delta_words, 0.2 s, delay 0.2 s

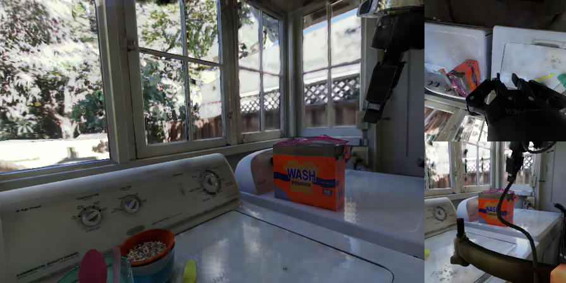R 311 -2 397, -7 94 32, -70 18 -69, 36. Camera 310, 0 8 100, 100 6 0

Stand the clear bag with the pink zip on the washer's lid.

R right 11 up 3 away 86 tipaway 4 ccw 4 tipleft 3 open 1
